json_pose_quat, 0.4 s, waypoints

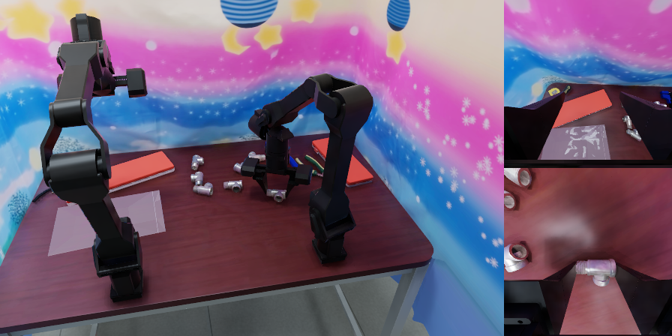R 222 -162 24, -1 -1 -100, -46 -89 2, 50. L 352 234 300, 79 0 -62, 0 -100 0, 86. Camera -549 80 676, 80 -18 -58, -22 -98 0
{"right": {"position": [0.222, -0.162, 0.024], "rotation": [0.007, 0.971, -0.237, -0.004], "gripper": 0.050}, "left": {"position": [0.352, 0.234, 0.300], "rotation": [0.000, 0.900, -0.001, 0.436], "gripper": 0.086}}

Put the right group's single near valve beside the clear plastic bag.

{"right": {"position": [0.221, -0.162, 0.050], "rotation": [0.007, 0.972, -0.236, -0.005], "gripper": 0.007}, "left": {"rotation": [-0.001, 0.900, -0.001, 0.437]}}
